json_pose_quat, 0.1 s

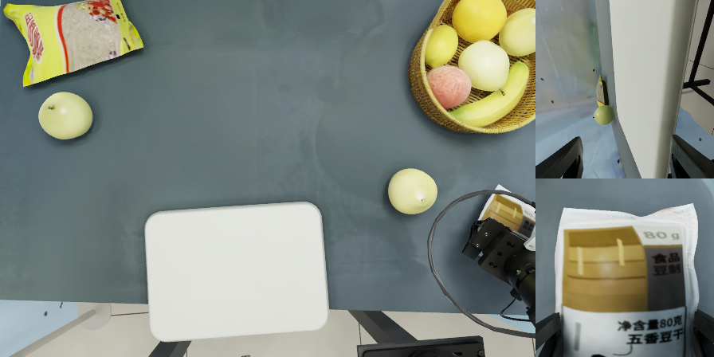R 201 -360 58, 35 -23 -91, -55 -84 0, 90. L 43 60 61, 96 4 -28, -28 0 -96, 63. Camera 270 20 703, 9 -2 -100, -7 -100 2
{"right": {"position": [0.201, -0.360, 0.058], "rotation": [0.061, 0.936, -0.279, 0.205], "gripper": 0.090}, "left": {"position": [0.043, 0.060, 0.061], "rotation": [0.436, -0.575, 0.555, -0.414], "gripper": 0.063}}

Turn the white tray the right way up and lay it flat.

{"right": {"gripper": 0.085}, "left": {"position": [0.043, 0.057, 0.026], "rotation": [0.432, -0.564, 0.562, -0.424], "gripper": 0.062}}
